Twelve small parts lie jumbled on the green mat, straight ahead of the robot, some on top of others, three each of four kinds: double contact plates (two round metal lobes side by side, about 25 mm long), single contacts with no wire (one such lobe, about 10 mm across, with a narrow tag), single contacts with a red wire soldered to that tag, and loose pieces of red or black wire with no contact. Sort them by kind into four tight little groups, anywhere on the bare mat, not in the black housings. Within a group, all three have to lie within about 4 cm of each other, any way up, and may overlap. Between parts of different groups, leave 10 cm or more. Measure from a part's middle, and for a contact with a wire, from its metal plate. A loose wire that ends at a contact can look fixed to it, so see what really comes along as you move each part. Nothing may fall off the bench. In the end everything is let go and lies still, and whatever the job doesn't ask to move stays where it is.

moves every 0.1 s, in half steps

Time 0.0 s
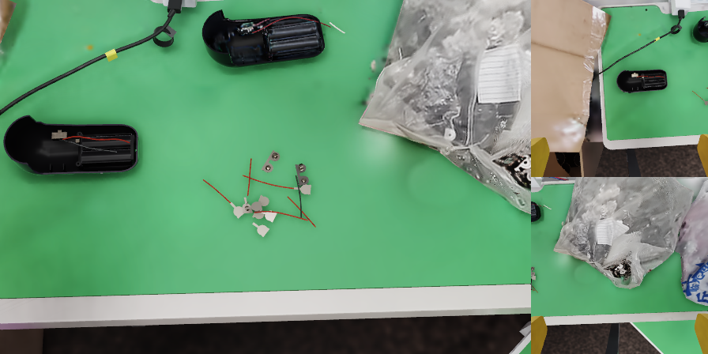C571 R569638316499588548600501501093 L437635313500587550600498503093

L517514500498502501460
L532530499496504501460
L559554499494506502460
L576562497496508501463
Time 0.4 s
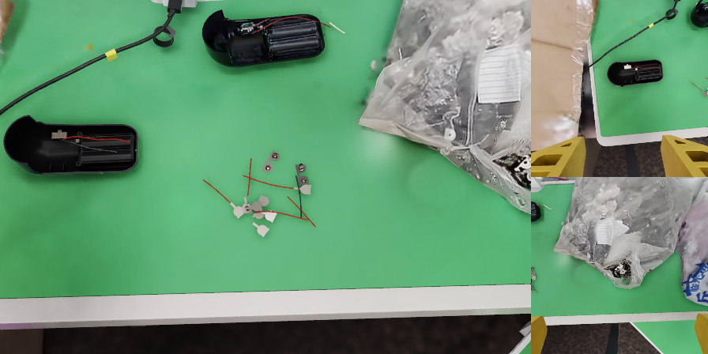C571 R569638316499588548600501501093 L442641313502590544600498500045

L593570497498508501472
L599576501499508503490
L611588505496506501500
L616594508496506501500
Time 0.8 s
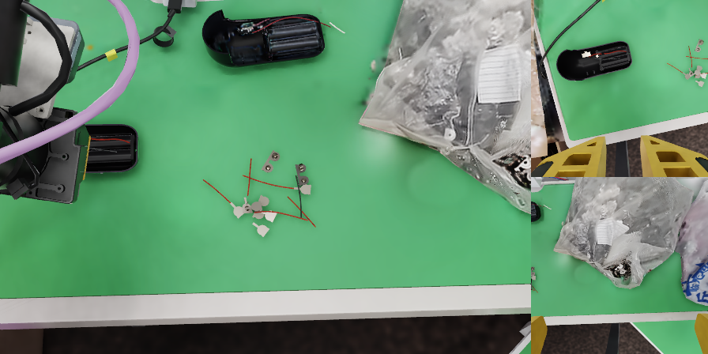C571 R569638316499588548600501501093 L463658310506593535599499486018

L619600511496504501500
L622608516496504501500
L618610518494504502500
L616604518496504500500
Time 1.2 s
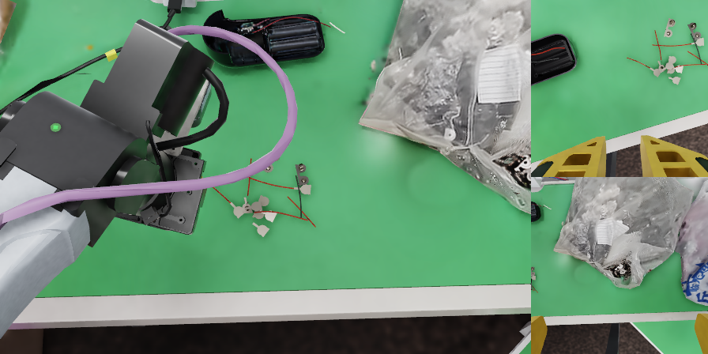C571 R569638316499588548600501501093 L483677309506596527597500477018

L605590518497502499500
L597582515497502499500
L579566511497502499500
L563556508
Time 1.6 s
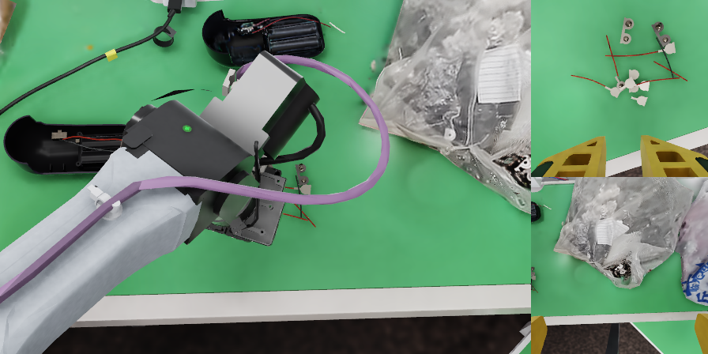C571 R569638316499588548600501501093 L496690310507597523596500472018

L540530509
L522512507
L508502505
L503502503
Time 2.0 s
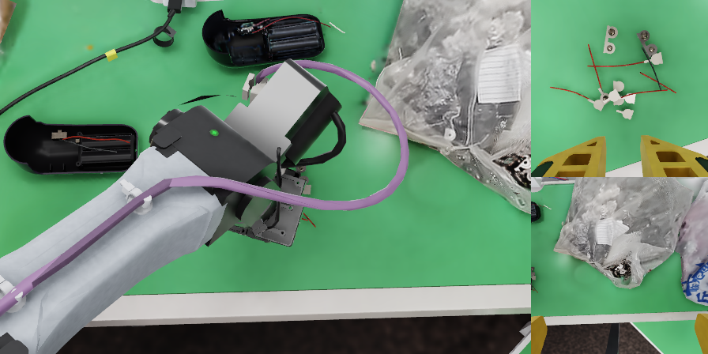C571 R569638316499588548600501501093 L501693311508597524596499473018

hold
hold
hold
hold
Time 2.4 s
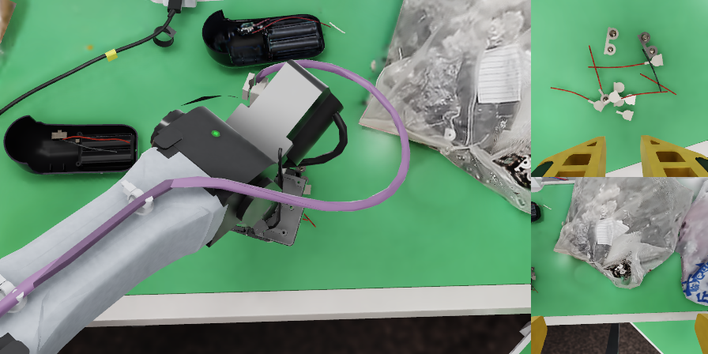C571 R569638316499588548600501501093 L501693311508597524596499474018

hold
hold
hold
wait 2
L493506515483512511500
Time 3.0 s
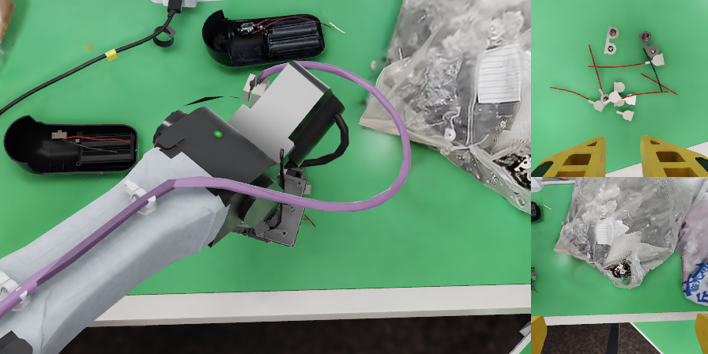C571 R569638316499588548600501501093 L501694311507597524596500473018

L486514531468524518500
L493518560462534519500
L494518575464538513500
L499522548474532505500
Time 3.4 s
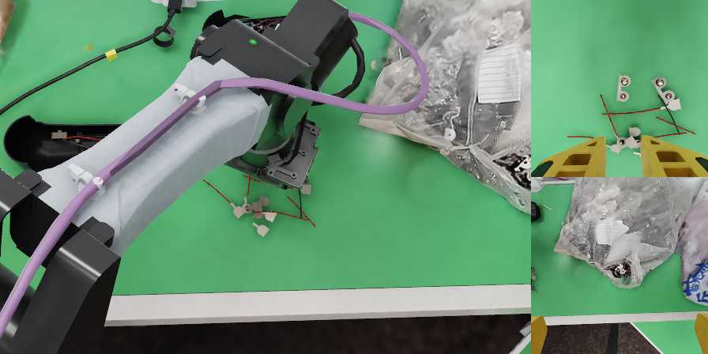C571 R569638316499588548600501501093 L503698326500599513593505463018

L502528516485524499500
L502528495492516497500
L508528499497512493500
L509532501499508492500
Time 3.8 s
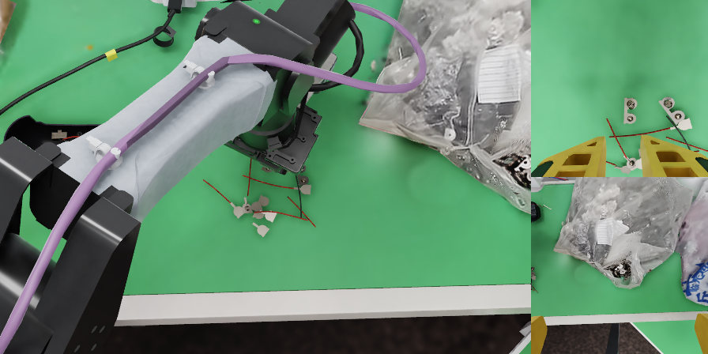C571 R569638316499588548600501501093 L503701328501599512590505458018

L510532503499506492500
L508524499498506494500
L506516498496506495500
L502512493494504496500
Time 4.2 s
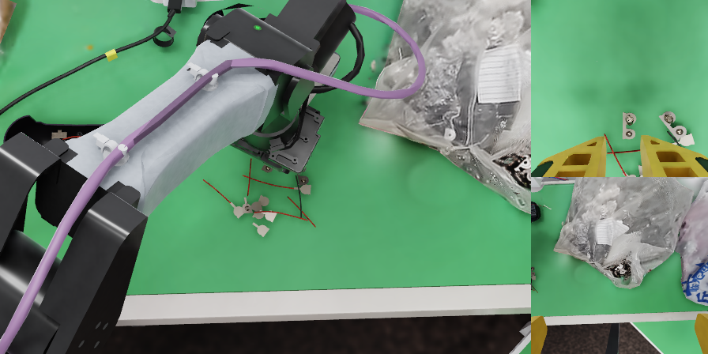C571 R569638316499588548600501501093 L504703330502599515590504457018

L500512489492504497500
L500512489492504497500
L500512489492504497500
L498512490493504498500
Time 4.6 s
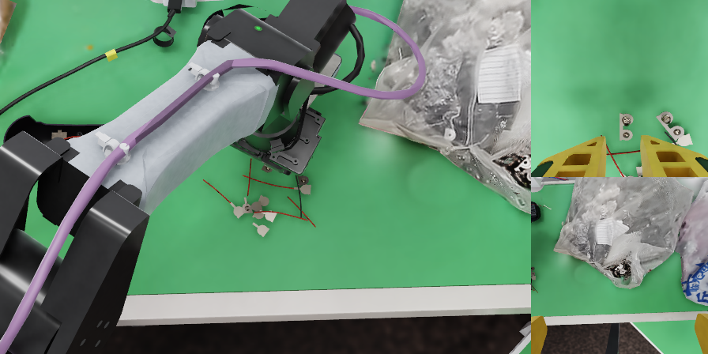C571 R569638316499588548600501501093 L505704329504599513590503456018

L497508493
L498504494
L499502496
hold
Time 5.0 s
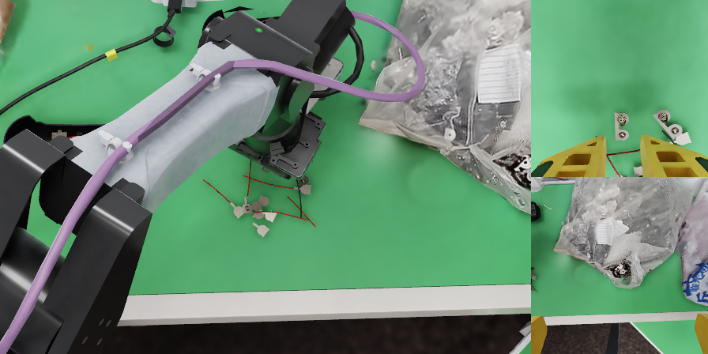C571 R569638316499588548600501501093 L505704328504599512589501454018

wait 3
L497502499
L498506501
L498512501
L499516503
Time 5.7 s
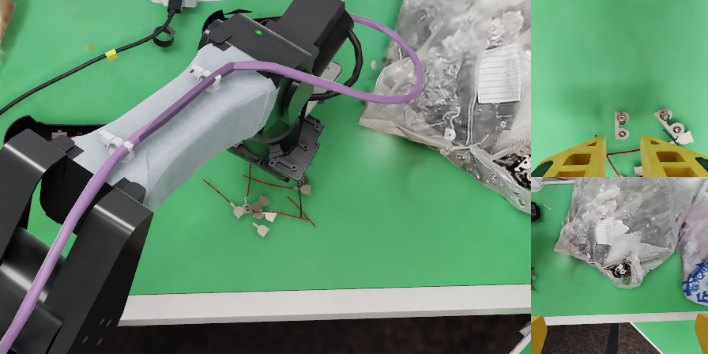C571 R569638316499588548600501501093 L504705328504599511589501454018

L499516503
L502516506
L503514507
L503514507
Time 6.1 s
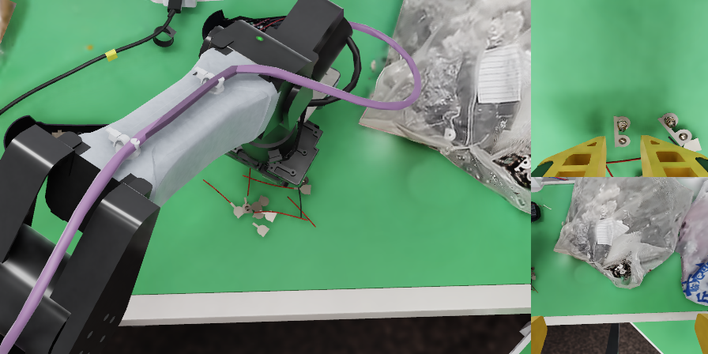C571 R569638316499588548600501501093 L504708327503599510589502454018

L503514507
L503514507
L503514507
L502516506
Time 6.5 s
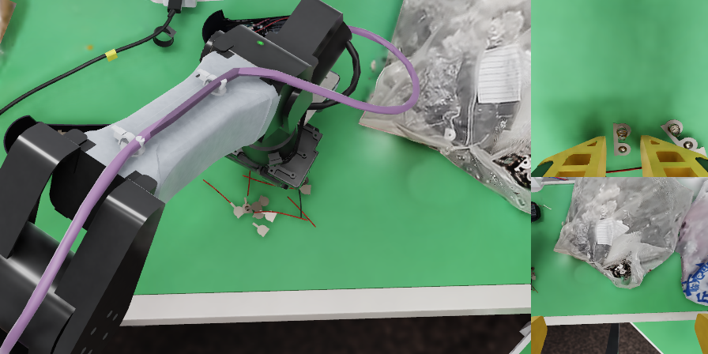C571 R569638316499588548600501501093 L504710327503599510589502454018

L500500500500500500500
hold
L500498500
L500496500
L500494500
L500492500
L501490502
L501488502
L500486500
L500484500
L500486500
L500490500503500497500
L501494502507498495500
L501494502505498496482
L500494500505498496482
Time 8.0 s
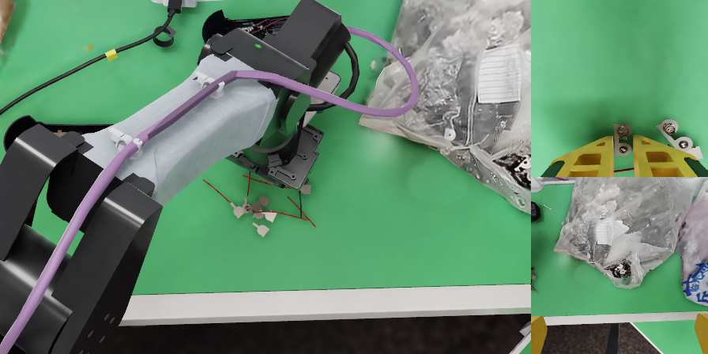C571 R569638316499588548600501501093 L505710327505599510589500454008

L496494501504498499493
L494494502504498500493
L494494502503498501493
L494476500
L494458500
L495432504
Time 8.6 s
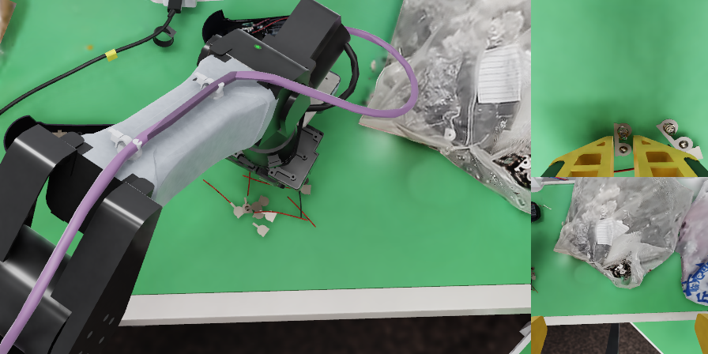C571 R569638316499588548600501501093 L504710327505599510589500454008

L497408503
L487392500507498497493
L479386495509498496493
L457408478507498497493
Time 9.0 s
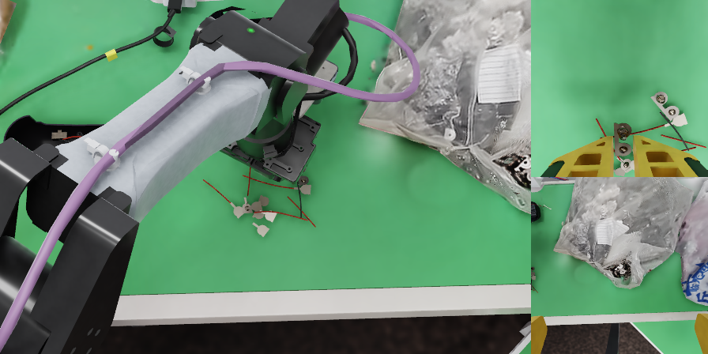C571 R569638316499588548600501501093 L503701326505599510589500455008

L442438466506500498493
L452464469
L471476481
L495472498506502498493
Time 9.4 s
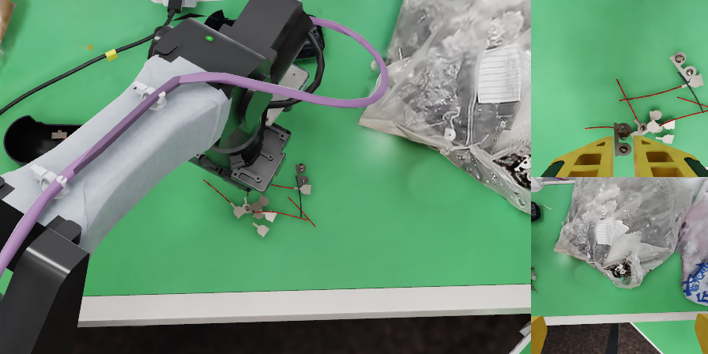C571 R569638316499588548600501501093 L496698322504599510590500455008

L500472500507502497493
L500472500507500497493
L500472500507500497493
L501472502507500497493
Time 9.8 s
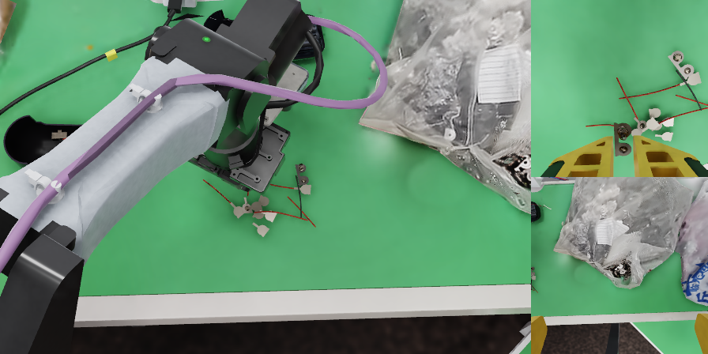C571 R569638316499588548600501501093 L496696322505599511589500455008

L501480502
L498492501
hold
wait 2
L475506486499502503493
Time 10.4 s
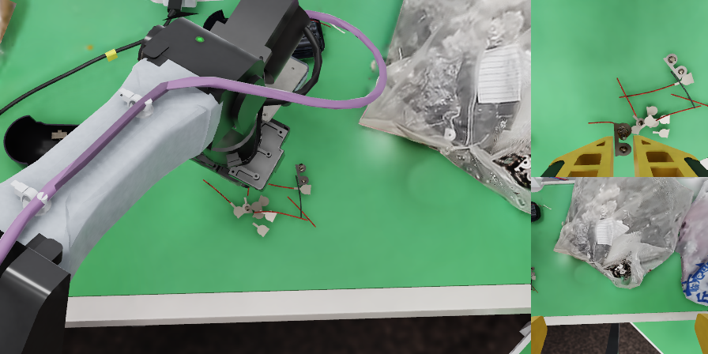C571 R569638316499588548600501501093 L496694322506599513589500455008

L451510473497506503493
L417512455499510503493
L394506452504514499492
L387500451505516496492
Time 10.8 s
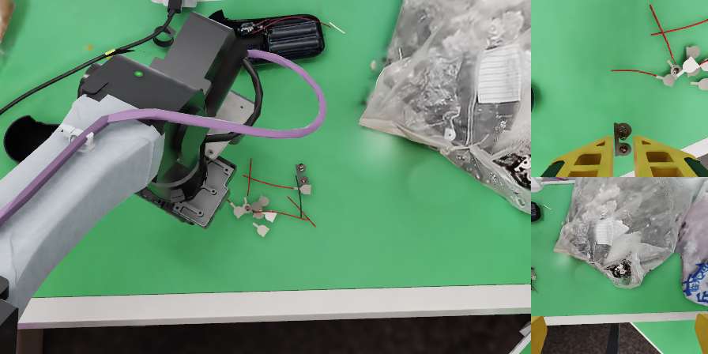C571 R569638316499588548600501501093 L484697313503600508588501453008

L391496454509520495493
L414512466508522493493
L433532470506524493493
L470548490506520493493
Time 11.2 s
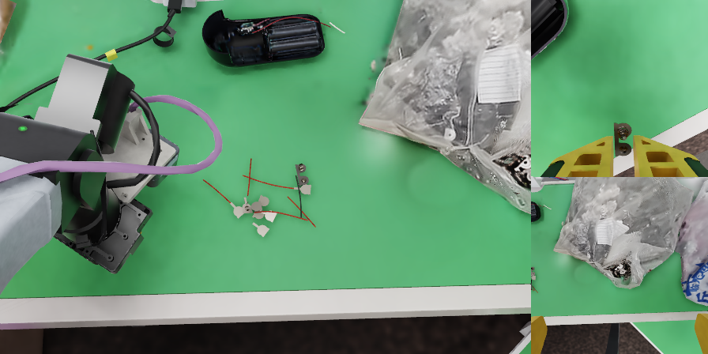C571 R569638316499588548600501501093 L464699303503600508586501448008

L495554504506516493493
L512544519508510493493
L515538524508506493493
L514534520505504492493
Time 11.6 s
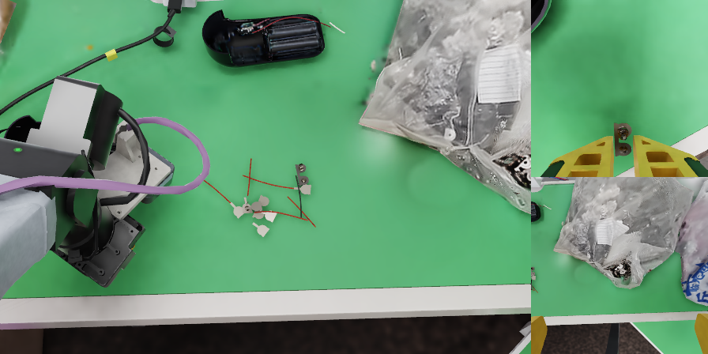C571 R569638316499588548600501501093 L462704303504599510583502445008

L512530515503502492493
L513524512502502493493
L512522510500502494493
L512520508500502494514
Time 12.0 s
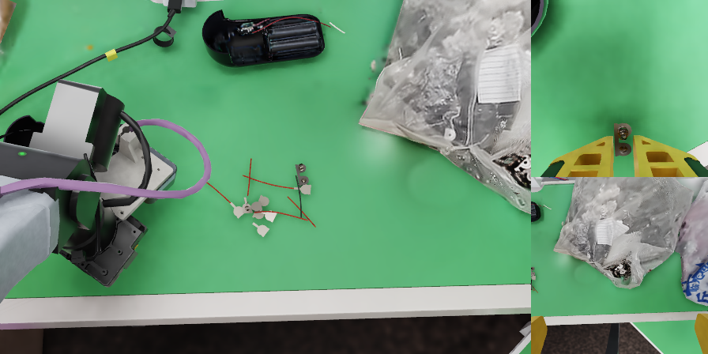C571 R569638316499588548600501501093 L463706303504599511583502444009

L511518507498502494505
L510516505
L510514505
L511514507
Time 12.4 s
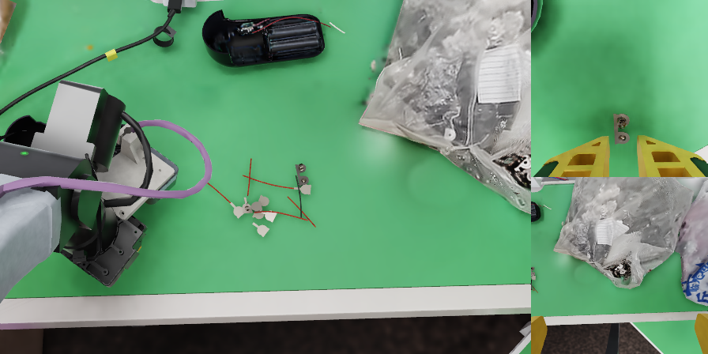C571 R569638316499588548600501501093 L463707303505599510583502444013

L508510505
L506506504
L503482503
L503462501
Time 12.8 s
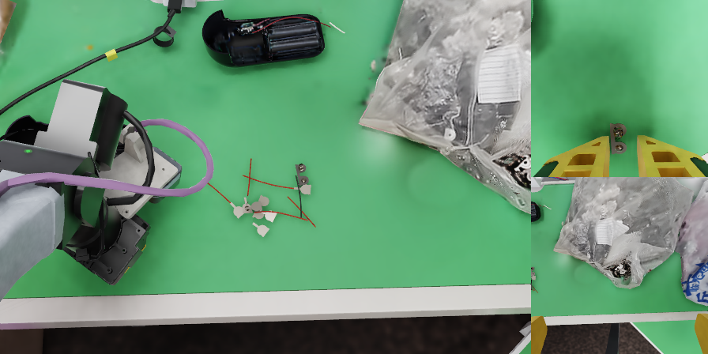C571 R569638316499588548600501501093 L464708304507599510582500443013

L524434495497480503500
L546404491491460505500
L583416488487426511500
L597442480482396520500
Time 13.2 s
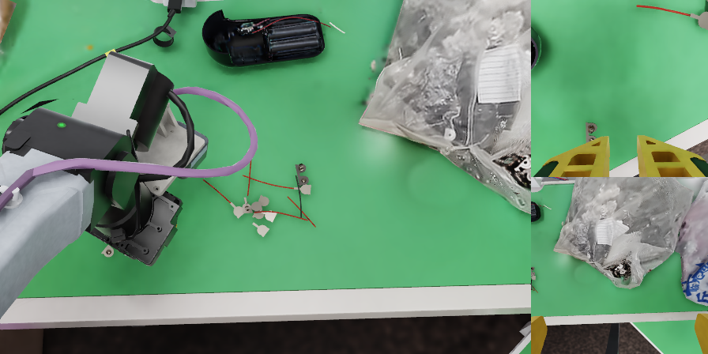C571 R569638316499588548600501501093 L476698306507599509590498456013

L607476472476368526500
L607494472473348531500
L600492482479342536500
L602484487486340537500
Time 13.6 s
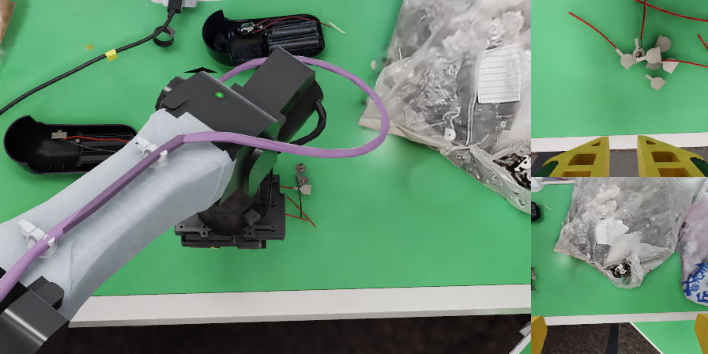C571 R569638316499588548600501501093 L497698305497600497599503512013

L589488492491358533500
L569494491494376530500
L539508496498412518500
L517516506505444509500
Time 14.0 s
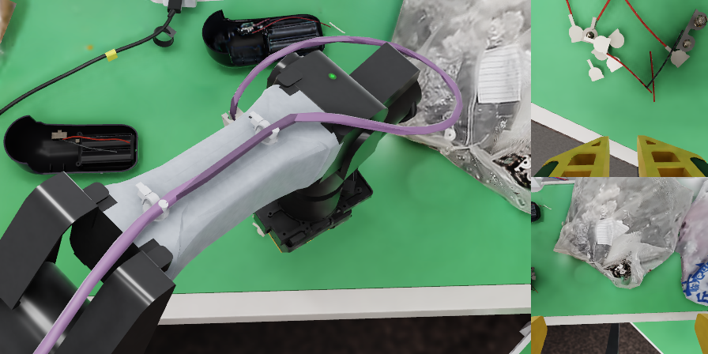C571 R569638316499588548600501501093 L511699307493599493580510559013

L513522517509468501500
L521528528515482494500
L520530525513488495500
L516528520509492496500
